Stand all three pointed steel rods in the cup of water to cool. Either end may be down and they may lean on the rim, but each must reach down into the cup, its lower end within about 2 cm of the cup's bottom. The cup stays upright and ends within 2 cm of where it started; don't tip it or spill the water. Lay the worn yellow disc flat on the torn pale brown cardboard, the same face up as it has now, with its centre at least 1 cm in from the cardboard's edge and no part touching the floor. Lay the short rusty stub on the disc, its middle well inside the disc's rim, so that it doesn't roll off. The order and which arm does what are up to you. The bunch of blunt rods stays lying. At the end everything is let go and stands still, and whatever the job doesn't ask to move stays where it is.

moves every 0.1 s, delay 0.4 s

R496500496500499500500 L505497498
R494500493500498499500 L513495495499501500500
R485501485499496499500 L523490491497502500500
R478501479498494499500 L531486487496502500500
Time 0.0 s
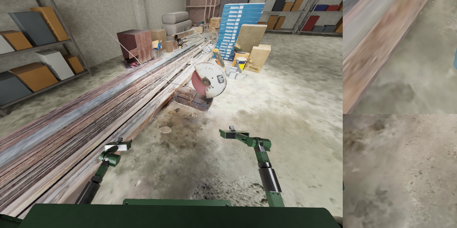C544 R598685387499565576600505497086e601654249 L400701378501566575600497501086e394656239 E500545

R470501473497492498500 L539483483496503500500
R465501468497491498500 L544481479496503500500
R460502463497490498500 L549481477495503500500
R456502461497489498500 L553482476494504501500
R454503459497488498500 L554485475494504501500
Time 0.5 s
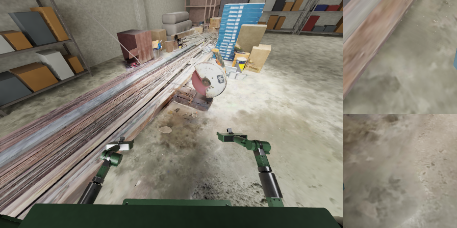C544 R589685379494567574600505504086e600655244 L409694373503569573600498499086e399657238 E500545

R454503458497488497500 L555488474494504500500
R455502459497489497500 L555493474494504501500
R455502460497489497500 L554497476495504501500
R458502463498490498500 L550499478495504501500e513498499
R462502466498490498500 L546500478495503501500e505499503
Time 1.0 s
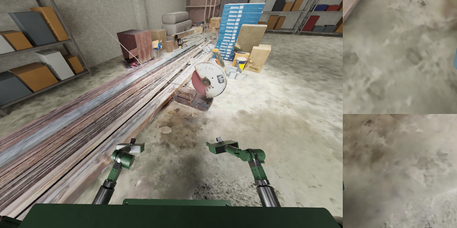C544 R564686359481571567597503524086e596657232 L434685360506576565600499493086e414657235 E500545

R468503471498491497500 L538499482497503501500
R473502476499493498500 L533499485497503501500
R483501483500495498500 L524499490498502501500e499500508
R490502490500497498500 L517498494499501500500e490502512
R497502496 L508499498
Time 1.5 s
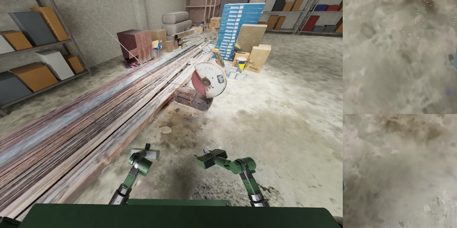C544 R539686339471575559591502542086e591657223 L459685346508582557599500487086e424655233 E500545

L505499500
R502501501 L504498501
R502501501 L503498501
R503501501 L503499500
L502499500
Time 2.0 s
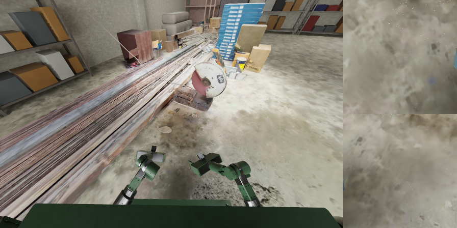C544 R531687332468576556588501548086e588657220 L467685342508584554599500485086e424656235 E500545

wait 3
B505499500
B510498500
B514498500
B518497500
B518497500
B519496500
B519496500
B519496500
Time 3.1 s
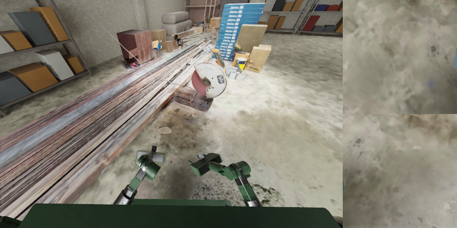C545 R532691333468576556587501549086e590661220 L469689342508584554599500485086e426660236 E500545

B519496500
B519496500
B519496500
B519496500
B519496500
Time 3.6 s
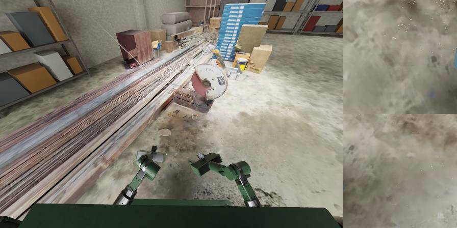C545 R534687335468576556587501549086e592657223 L471686345508584554599500485086e428656238 E500545

B519496500
B518496500
B518496500
B518496500
B519496500
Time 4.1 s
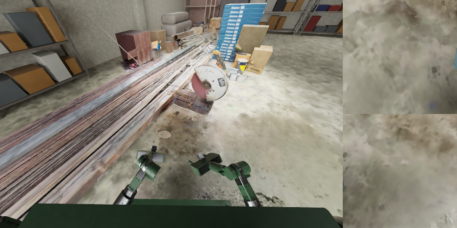C545 R534689334468576556587501549086e593659222 L471688343508584554599500486086e429658236 E500545

B519496500
B519496500
B519496500
B519496500
B519496500
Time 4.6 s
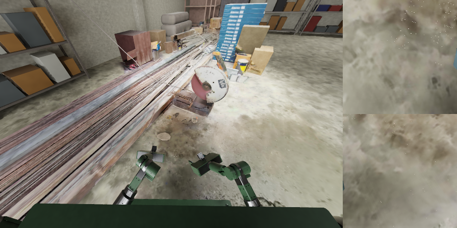C544 R533683336468576556587501549086e591653224 L470682345508584554599500485086e427652238 E500545

B519496500
B519496500
B519496500
B519496500
B518496500
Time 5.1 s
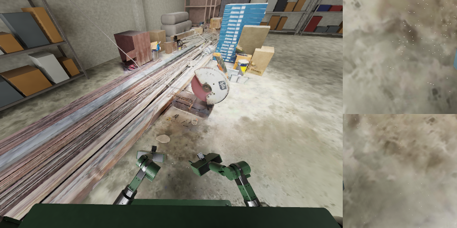C544 R531687336468576556588501548086e588657223 L468686346508584554599500484086e424656239 E500545

B518496500
B518496500
B519496500
B519496500
B519496500
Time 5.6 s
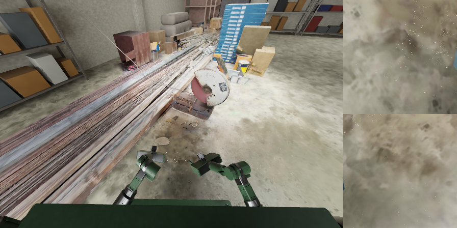C544 R535686335468576556587501549086e593656223 L472684345508584554599500485086e429655238 E500545

B519496500
B519496500
B519496500
B519496500
B519496500
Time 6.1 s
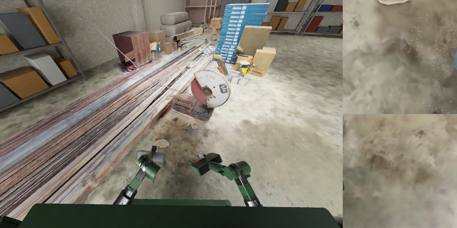C544 R535688334468576556587501549086e593658222 L472686344508584554599500485086e429657237 E500545

B518496500
B518496500
B518496500
B519496500
B519496500
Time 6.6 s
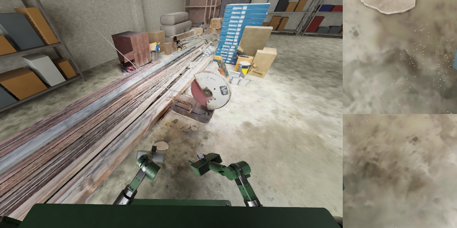C544 R535685334468576556587501549086e593655222 L472683343508584554599500485086e429654236 E500545

B519496500
B519496500
B519496500
B519496500
B519496500
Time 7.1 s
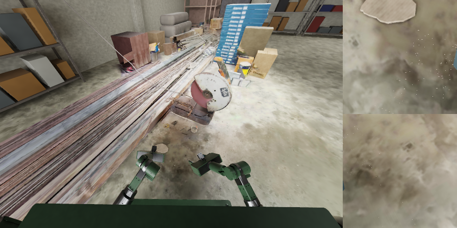C545 R533687334469576556588501548086e590657221 L470685344509584554599500484086e426656237 E500545

B519496500
B518496500
B518496500
B518496500
B519496500
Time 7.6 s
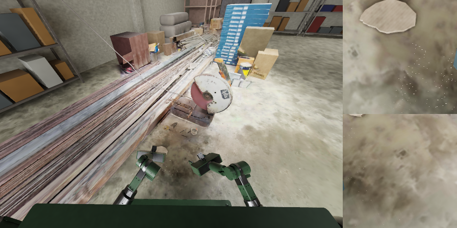C544 R535686335468576556587501550086e594656224 L472685344508584554599500486086e430655237 E500545

B519496500
B519496500
B519496500
B519496500
B519496500
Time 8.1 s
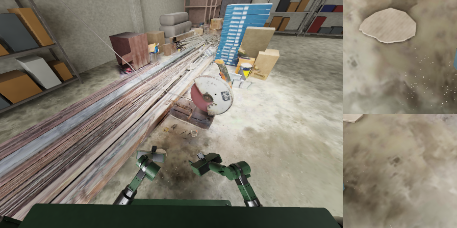C545 R535686329467576555586501551086e595656218 L472684337507584554599500487086e431654230 E500545

B519496500
B519496500
B518496500
B518496500
B518496500
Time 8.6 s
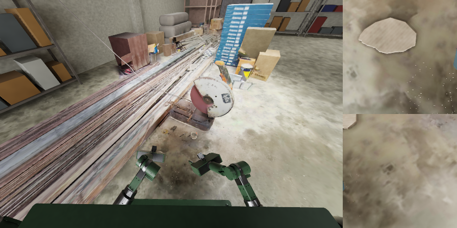C545 R531689331469576556588501548086e588659218 L468687341509584554599500484086e424658234 E500545

B519496500
B519496500
B519496500
B519496500
B519496500
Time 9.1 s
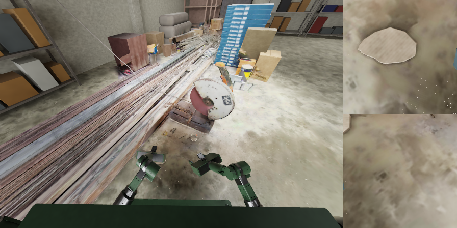C545 R536686333468576556587501548086e593656220 L472685343508584554599500485086e429655236 E500545

B519496500
B519496500
B519496500
B519496500
B518496500
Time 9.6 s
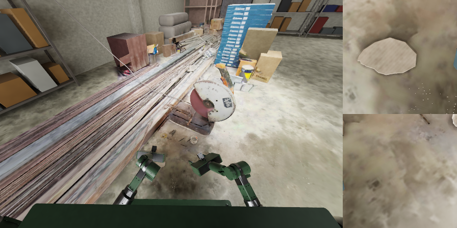C545 R535692335467576556587501550086e594661224 L471690344507584554599500486086e430660236 E500545

B518496500
B518496500
B519496500
B519496500
B519496500
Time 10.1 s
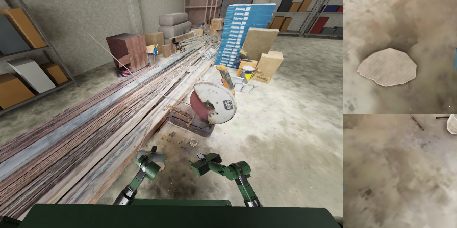C545 R532691333469576556588501548086e589661220 L469689343509584554599500484086e425660236 E500545

B519496500
B519496500
B519496500
B519496500
B519496500
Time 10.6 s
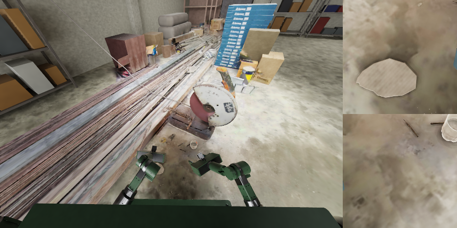C544 R530686336468576556587501549086e589656224 L467685345508584554599500485086e425655238 E500545

B518496500
B518496500
B518496500
B519496500
B519496500
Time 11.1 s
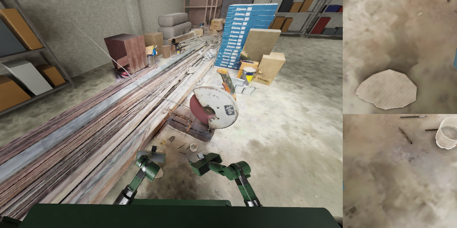C544 R534686335468576556587501549086e592656223 L471684344508584554599500485086e428655237 E500545

B519496500
B519496500
B519496500
B519496500
B519496500
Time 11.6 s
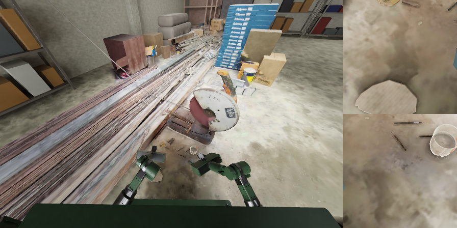C545 R533688335468576556587501549086e591658222 L470686344508584554599500485086e427657237 E500545

B519496500
B519496500
B518496500
B518496500
B518496500
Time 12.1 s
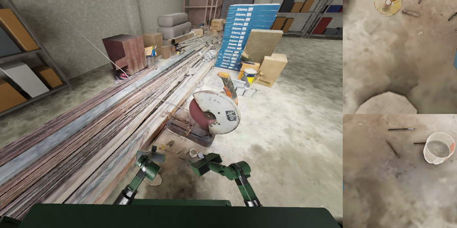C544 R532686336468576556587501549086e589656223 L468684345508584554599500485086e425655238 E500545

B519496500
B519497500
B519497500
B519496500
B519496500
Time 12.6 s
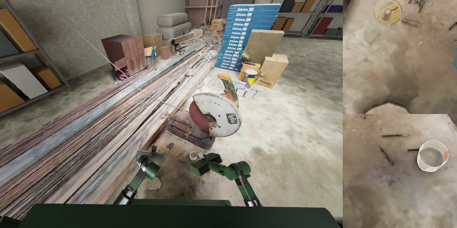C545 R531686331469576557588501547086e586656218 L468685342509584554599500483086e422655236 E500545

B519496500
B519496500
B519496500
B514497500
B509497500
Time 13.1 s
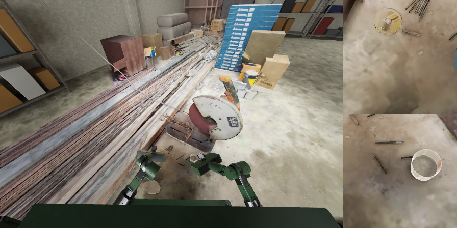C544 R533685335468576556588501548086e590655222 L470684345508584554599500484086e426654238 E500545

hold
hold
hold
hold
L500505503498496500500
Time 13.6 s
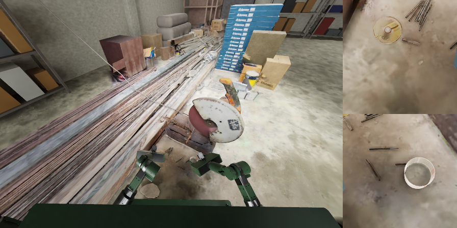C544 R532690336469576556588501548086e589660223 L469689346509584554599500484086e425659240 E500545

L499510505496493500500
L498518510493486500500e509497523
L497526514490480500500e512494533
L496531519488477499500
L497536521487473498500
L497539523486470496500e517482551
L497539524486469493500e505481559
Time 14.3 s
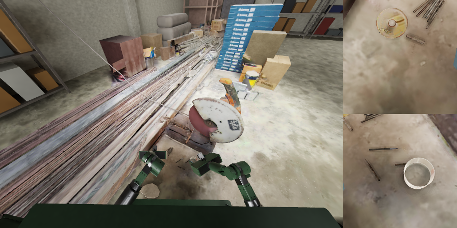C544 R532690336469576556588501548086e589660223 L468696349500588547600500501086e430658246 E500545

L496537525487471492500
L498535524489472491500
L499530521491475492500e491479548
L498526518493479492500e484480545
L497518514496485494500
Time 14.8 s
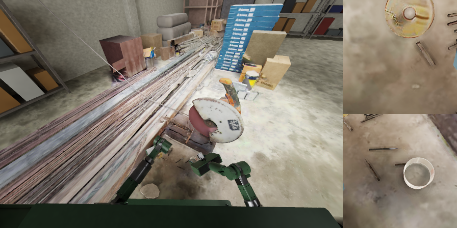C544 R532690336469576556588501548086e589660223 L466718359489598517584500554086e440649270 E500545

L498511510497490496500
L500505505499496498500
Le495500503
Le495501501
hold
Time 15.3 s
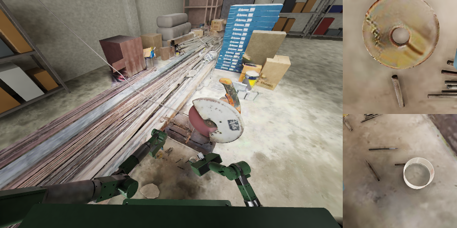C544 R532690336469576556588501548086e589660223 L465732368499600500557500582086e438639291 E500545

hold
hold
hold
hold
L498502500
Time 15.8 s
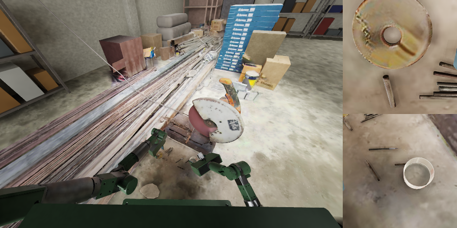C544 R532690336469576556588501548086e589660223 L467732369501600500555500583086e437638294 E500545

L497505500
L497509500
L497512500
L497512499e489499507
L499510500e489498508
L498507501
L499503501
hold
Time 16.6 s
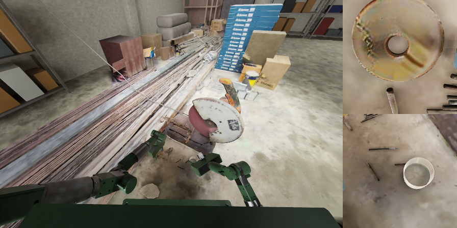C544 R532690336469576556588501548086e589660223 L465736368501600500555500583086e436638294 E500545

hold
L501500500500500500472
L500500500500500500472e493500503
L500500500500500500487e492501503
L499501500500500500488
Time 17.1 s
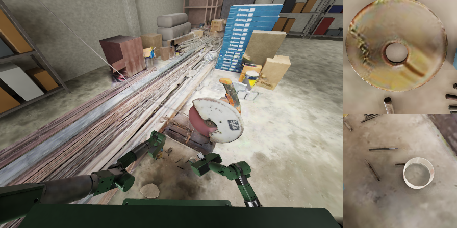C544 R532690336469576556588501548086e589660223 L465739369501600500555500584086e434637297 E500545

L500500500500500500488
L500500500500500500488
hold
hold
hold
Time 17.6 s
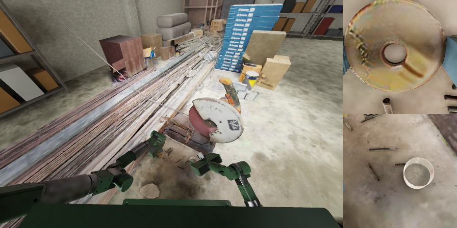C544 R532690336469576556588501548086e589660223 L465739369501600500555500584070e432637298 E500545

hold
hold
L500495500
L500491500
L499487493500502500490
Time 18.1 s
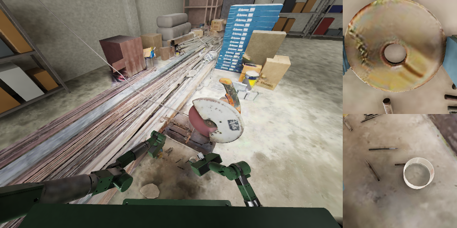C544 R532690336469576556588501548086e589660223 L465739369501600500555500584070e432637298 E500545

L499483486500504500490
L497487472500506500490
L495493460500509500490e477528463
L494498449499512500490e472528458
L493502441499514501490
L493503436499514500490
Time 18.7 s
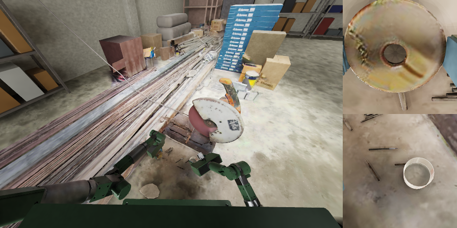C544 R532690336469576556588501548086e589660223 L465732365501600501558499581070e429643290 E500545

L492503434499515500490
L492503436500515500490
L493502438500514500490
L494502445499512500490
L495502452499511500490
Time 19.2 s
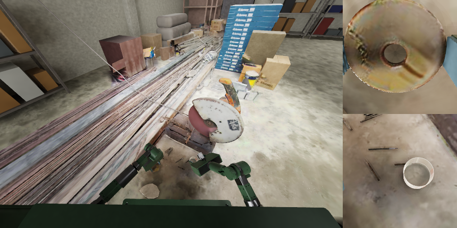C544 R532690336469576556588501548086e589660223 L461731340501600500574499567070e417656269 E500545

L496501466499508501490
L498501478499505500490
L500500490e499500490
L500501496e503500494
hold
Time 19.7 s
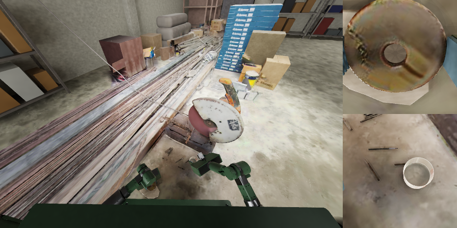C544 R532690336469576556588501548086e589660223 L457732309501600500589499545070e404661245 E500545

hold
hold
hold
L500502500
L500505500
